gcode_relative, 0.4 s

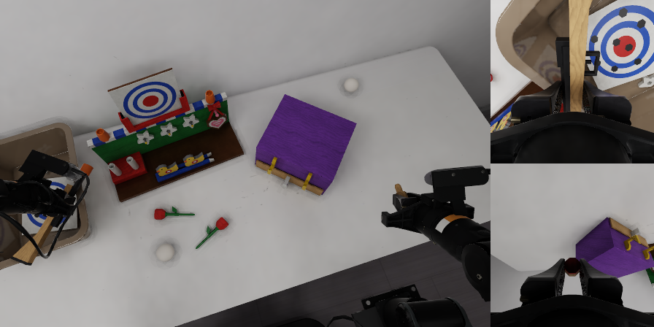R 200 -341 197, 57 -14 -81, 21 98 -2, 19. L 432 312 110, 22 -16 -96, 60 80 0, 23. Camera 130 -7 767, 37 -11 -92, -30 -96 0

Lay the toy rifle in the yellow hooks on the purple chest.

T1 G91 G1 X6.5 Y26.3 Z4.8 A-2.7 B-0.2 C12.9 S0.0
T2 G91 G1 X-15.2 Y-25.4 Z31.9 A0.5 B-0.2 C-5.2 S0.0
